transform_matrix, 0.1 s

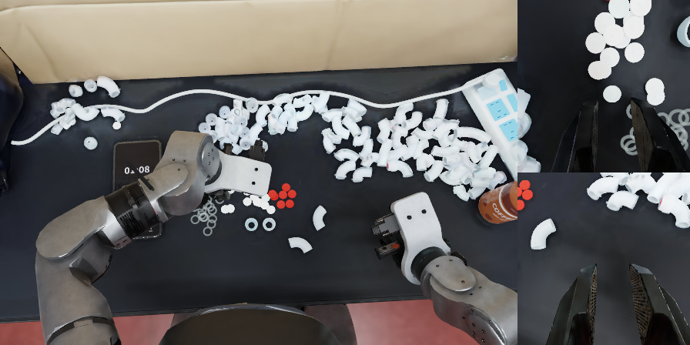R 194 -191 70, 59 22 -78, 34 -94 -1, 23. L 264 46 17, -6 -20 -98, -98 20 1, 22. Camera 107 -3 766, 24 0 -97, -3 -100 -1
right matrix: 0.733 0.339 0.590 0.194 0.255 -0.941 0.223 -0.191 0.631 -0.013 -0.776 0.070; gripper: 0.023
left matrix: -0.194 -0.979 -0.055 0.264 -0.959 0.202 -0.201 0.046 0.208 0.014 -0.978 0.017; gripper: 0.022

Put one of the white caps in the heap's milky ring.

right matrix: 0.733 0.337 0.591 0.194 0.254 -0.941 0.221 -0.191 0.631 -0.012 -0.776 0.070; gripper: 0.022
left matrix: -0.192 -0.980 -0.052 0.267 -0.957 0.199 -0.210 0.046 0.216 0.010 -0.976 0.010
